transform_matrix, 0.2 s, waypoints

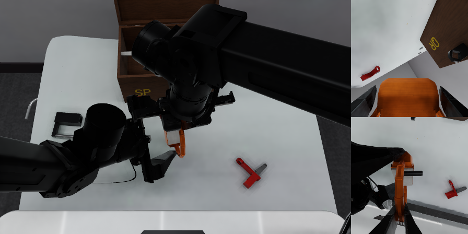R 225 -18 181, -1 11 -99, 19 -98 -11, 9. L 249 0 108, 42 -75 -51, 85 13 52, 87. Camera 5 2 691, 43 -2 -90, -5 -100 0
right matrix: 0.983 0.185 -0.006 0.225 0.185 -0.977 0.108 -0.018 0.014 -0.108 -0.994 0.181; gripper: 0.009
left matrix: 0.321 0.847 0.424 0.249 0.654 0.125 -0.746 0.000 -0.685 0.516 -0.514 0.108; gripper: 0.087

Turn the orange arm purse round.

right gripper: 0.000
left matrix: 0.324 0.844 0.428 0.250 0.652 0.129 -0.748 -0.003 -0.686 0.521 -0.508 0.109; gripper: 0.064
